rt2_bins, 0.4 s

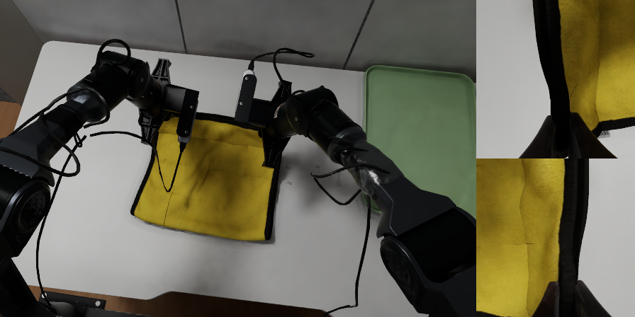R 409 -18 123, 25 28 -93, 97 -8 23, 10. L 422 181 124, 22 -10 -97, -97 6 -23, 9. Camera 68 -9 867, 34 4 -94, 13 -99 0

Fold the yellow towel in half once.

0 128 128 128 128 128 128 255 128 128 128 128 128 128 255
